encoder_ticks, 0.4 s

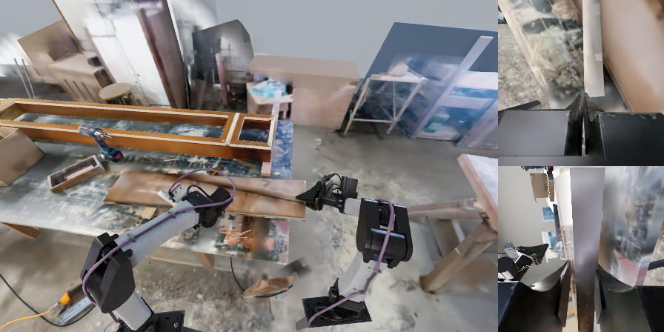R joints -19 105 51 7 -66 40, 381 -266 118, 56 77 -30, -10 -30 -95, 25. L joints -42 101 80 -68 -53 -92, 320 176 157, 55 59 -60, 75 -65 5, 0. Camera -70 -33 852, 67 -3 -74, -8 -100 -3
1832,3239,2630,2127,1301,2506,25,1568,3194,2958,1278,1440,1003,0

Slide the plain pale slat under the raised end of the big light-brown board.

1832,3239,2630,2127,1301,2506,0,1570,3173,2903,1346,1436,988,1
